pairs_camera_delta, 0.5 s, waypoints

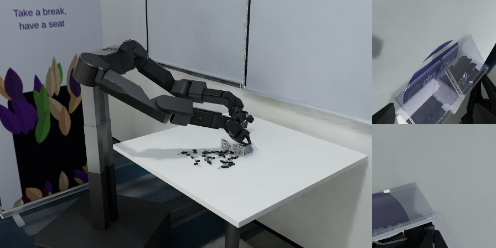R 307 96 1913, 69 61 39, 35 19 -92, 1. L 293 30 2087, 13 81 -57, 50 -56 -67, 60. Camera 802, 0 -94 -34

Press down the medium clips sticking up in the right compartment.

R: position x=-8 y=-3 z=+13 rotation rx=-1.4 ry=-1.0 rz=+0.6 | L: position x=+0 y=+0 z=+0 rotation rx=+0.0 ry=+0.0 rz=+0.0 grip=+1
